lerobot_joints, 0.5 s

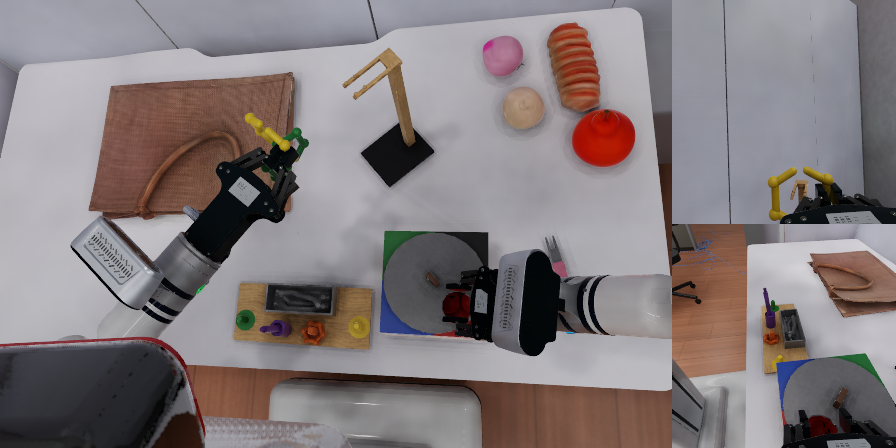R joints -1 78 -108 -88 -79 -67 88, 214 -201 113, 7 68 -73, 99 -10 0, 36. L joints 14 -114 136 112 -16 2 11, 349 -19 319, 78 -63 0, -63 -78 1, 7. Camera 134 -204 831, 25 23 -94, 5 -97 -22
{"right_j1.pos": -1.3, "right_j2.pos": 77.5, "right_j3.pos": -108.3, "right_j4.pos": -88.4, "right_j5.pos": -79.3, "right_j6.pos": -66.7, "right_j7.pos": 87.8, "right_grip.pos": 68, "left_j1.pos": 14.4, "left_j2.pos": -113.6, "left_j3.pos": 136.4, "left_j4.pos": 111.8, "left_j5.pos": -16.2, "left_j6.pos": 2.3, "left_j7.pos": 11.0, "left_grip.pos": 14}

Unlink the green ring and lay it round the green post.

{"right_j1.pos": -9.8, "right_j2.pos": 82.6, "right_j3.pos": -102.6, "right_j4.pos": -96.6, "right_j5.pos": -71.2, "right_j6.pos": -61.3, "right_j7.pos": 88.1, "right_grip.pos": 38, "left_j1.pos": 14.4, "left_j2.pos": -113.6, "left_j3.pos": 136.4, "left_j4.pos": 111.8, "left_j5.pos": -16.2, "left_j6.pos": 2.3, "left_j7.pos": 11.0, "left_grip.pos": 0}
